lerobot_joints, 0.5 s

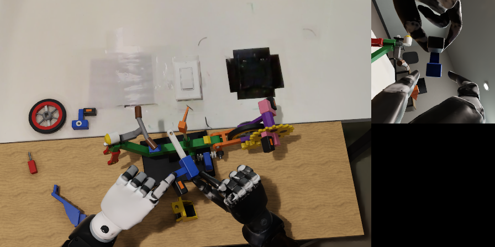R joints -14 -12 25 -21 -72 -5 -39, 342 -33 285, 61 77 21, -5 -22 97, 39, tips 15 83 171, 14 138 190, 6 91 124, -8 97 116, -31 110 118. L joints -28 29 -36 -30 66 5 21, 347 11 299, 55 -82 -12, -3 -17 98, 12, tips -11 101 161, -12 140 168, -3 110 116, 11 112 111, 35 114 109. Camera 139 15 1118, 35 -4 -94, -12 -99 0
{"right_j1.pos": -13.7, "right_j2.pos": -11.8, "right_j3.pos": 24.6, "right_j4.pos": -21.3, "right_j5.pos": -72.4, "right_j6.pos": -5.4, "right_j7.pos": -38.8, "right_grip.pos": 40, "right_thumb_x.pos": 15.4, "right_thumb_y.pos": 83.5, "right_thumb_z.pos": 170.6, "right_index_x.pos": 14.0, "right_index_y.pos": 137.6, "right_index_z.pos": 189.7, "right_middle_x.pos": 6.2, "right_middle_y.pos": 91.4, "right_middle_z.pos": 123.9, "right_ring_x.pos": -8.5, "right_ring_y.pos": 96.9, "right_ring_z.pos": 116.3, "right_little_x.pos": -30.5, "right_little_y.pos": 110.3, "right_little_z.pos": 118.3, "left_j1.pos": -27.6, "left_j2.pos": 29.2, "left_j3.pos": -35.8, "left_j4.pos": -30.4, "left_j5.pos": 66.3, "left_j6.pos": 5.0, "left_j7.pos": 21.0, "left_grip.pos": 13, "left_thumb_x.pos": -11.2, "left_thumb_y.pos": 101.3, "left_thumb_z.pos": 161.4, "left_index_x.pos": -12.1, "left_index_y.pos": 140.2, "left_index_z.pos": 167.8, "left_middle_x.pos": -3.3, "left_middle_y.pos": 110.4, "left_middle_z.pos": 115.7, "left_ring_x.pos": 10.9, "left_ring_y.pos": 112.1, "left_ring_z.pos": 111.1, "left_little_x.pos": 34.5, "left_little_y.pos": 113.6, "left_little_z.pos": 109.3}

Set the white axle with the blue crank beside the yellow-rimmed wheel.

{"right_j1.pos": -15.8, "right_j2.pos": -10.9, "right_j3.pos": 25.3, "right_j4.pos": -20.0, "right_j5.pos": -72.9, "right_j6.pos": -4.7, "right_j7.pos": -38.1, "right_grip.pos": 46, "right_thumb_x.pos": 15.4, "right_thumb_y.pos": 83.8, "right_thumb_z.pos": 170.5, "right_index_x.pos": 14.0, "right_index_y.pos": 136.8, "right_index_z.pos": 189.7, "right_middle_x.pos": 6.2, "right_middle_y.pos": 91.4, "right_middle_z.pos": 123.9, "right_ring_x.pos": -8.5, "right_ring_y.pos": 96.9, "right_ring_z.pos": 116.3, "right_little_x.pos": -30.5, "right_little_y.pos": 110.3, "right_little_z.pos": 118.3, "left_j1.pos": -27.6, "left_j2.pos": 29.2, "left_j3.pos": -35.8, "left_j4.pos": -30.4, "left_j5.pos": 66.3, "left_j6.pos": 5.0, "left_j7.pos": 21.0, "left_grip.pos": 0, "left_thumb_x.pos": -11.2, "left_thumb_y.pos": 101.2, "left_thumb_z.pos": 161.5, "left_index_x.pos": -12.1, "left_index_y.pos": 140.2, "left_index_z.pos": 167.9, "left_middle_x.pos": -3.3, "left_middle_y.pos": 110.4, "left_middle_z.pos": 115.7, "left_ring_x.pos": 10.9, "left_ring_y.pos": 112.1, "left_ring_z.pos": 111.1, "left_little_x.pos": 34.5, "left_little_y.pos": 113.6, "left_little_z.pos": 109.3}
